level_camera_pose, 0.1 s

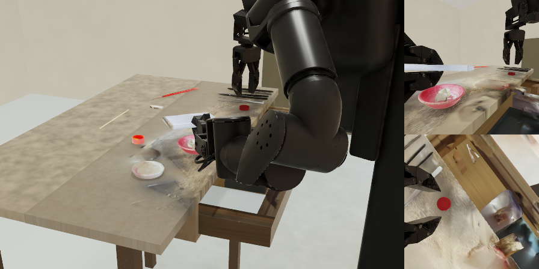R 151 478 1546, -1 100 0, -82 -1 -58, 50. L -11 456 1170, -25 16 95, 4 99 -15, 12. Camera 542, 0 38 92, 100 -1 0
R538620637499600500418499442050 L497614543475516595504599485012

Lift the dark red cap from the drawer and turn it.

L498615540475518595505598483000
